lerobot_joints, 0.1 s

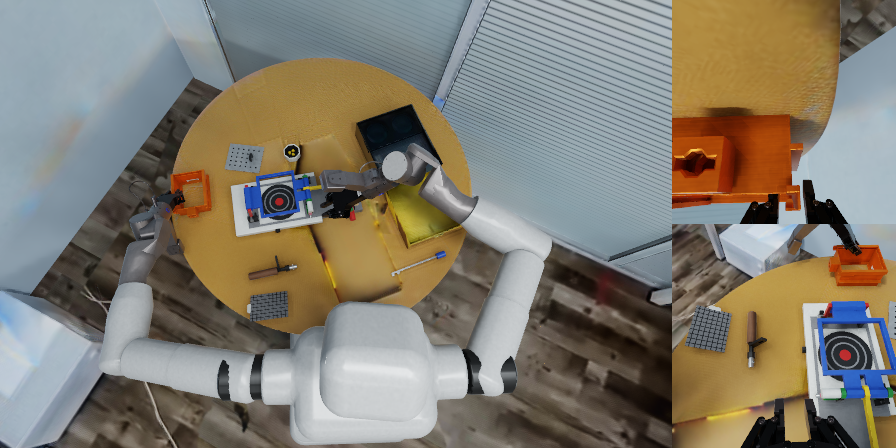R joints 82 31 -77 -91 45 38 58, 401 70 243, -12 70 -71, 99 16 -1, 18. L joints -29 70 40 -72 101 -31 -3, 540 560 53, 70 11 -71, -16 99 -1, 21. Camera 38 52 1227, 31 -1 -95, -2 -100 0
{"right_j1.pos": 81.6, "right_j2.pos": 31.3, "right_j3.pos": -76.7, "right_j4.pos": -90.6, "right_j5.pos": 44.8, "right_j6.pos": 38.0, "right_j7.pos": 57.5, "right_grip.pos": 26, "left_j1.pos": -28.8, "left_j2.pos": 70.5, "left_j3.pos": 39.9, "left_j4.pos": -72.3, "left_j5.pos": 101.3, "left_j6.pos": -30.6, "left_j7.pos": -3.4, "left_grip.pos": 30}

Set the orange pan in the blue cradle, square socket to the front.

{"right_j1.pos": 81.6, "right_j2.pos": 31.3, "right_j3.pos": -76.7, "right_j4.pos": -90.6, "right_j5.pos": 44.8, "right_j6.pos": 38.0, "right_j7.pos": 57.5, "right_grip.pos": 25, "left_j1.pos": -29.9, "left_j2.pos": 69.1, "left_j3.pos": 40.3, "left_j4.pos": -70.5, "left_j5.pos": 102.7, "left_j6.pos": -30.8, "left_j7.pos": -2.7, "left_grip.pos": 19}
